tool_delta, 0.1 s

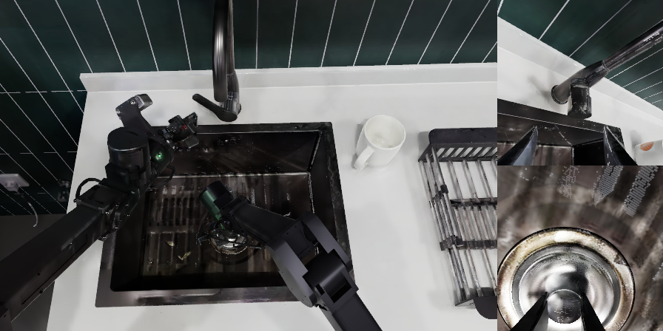R -44 1031 348, -8 98 20, 91 -1 41, 26. L -125 682 451, 36 34 87, 73 -68 -4, 55. Camera 829, 0 89 46, 100 0 0

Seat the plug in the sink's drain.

R499500501500500500520 L500500500500500500501
